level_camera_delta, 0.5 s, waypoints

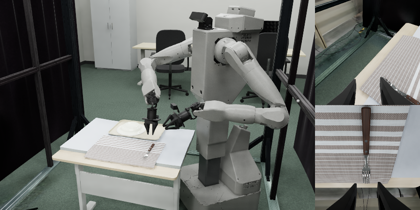R -44 784 1639, -7 96 -26, 96 -1 -29, 27. L 46 679 1503, -87 38 -32, -36 -2 93, 31. Camera 906, 0 34 94, 100 0 0

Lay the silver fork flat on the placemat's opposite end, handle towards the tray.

done
